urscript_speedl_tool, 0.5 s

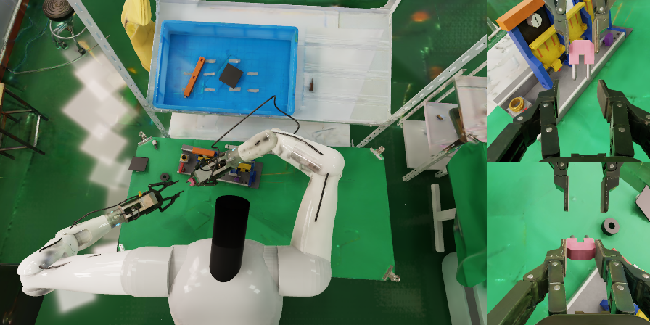R -200 1175 290, -70 69 -18, -48 -27 83, 30. L -262 1185 266, 76 38 53, 46 25 -85, 40. Camera 1347, 1 95 30, 100 -1 0

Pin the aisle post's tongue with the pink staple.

speedl(in_tool([-0.095, -0.134, -0.192, -0.29, 0.17, -0.12]), a=5) # right
rq_move(255) # right
speedl(in_tool([-0.064, 0.036, 0.015, -0.06, -0.11, 0.00]), a=5) # left
rq_move(144) # left
